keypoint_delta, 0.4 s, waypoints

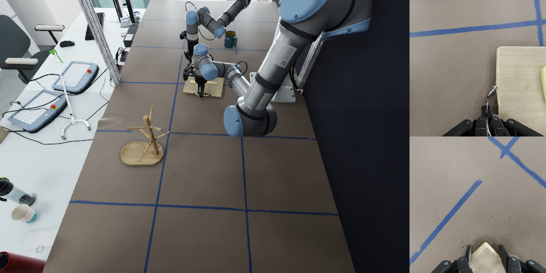R -78 978 1350, 0 100 1, 79 -1 61, 54. L -21 973 1000, 0 100 -1, 13 1 99, 6. Camera 999, 0 82 58, 100 0 0

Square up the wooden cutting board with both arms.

R500498480531499520470500475 L510498490498499496501500508
